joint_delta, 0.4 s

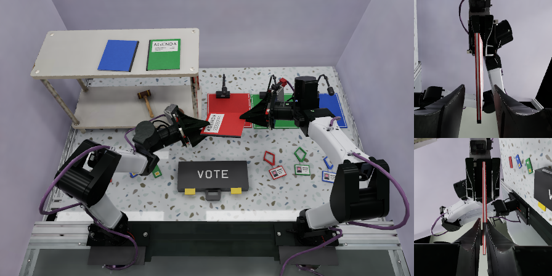R joints 8 83 58 -12 -63 64, 305 -103 248, 25 93 -27, -22 -22 -95, 5. L joints -27 95 30 73 39 -111, 282 13 226, 40 -91 10, 21 20 96, 40. Camera -176 -5 964, 49 2 -87, 0 -100 -2

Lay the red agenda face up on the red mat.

R499494497512512508495 L569443416535563489499
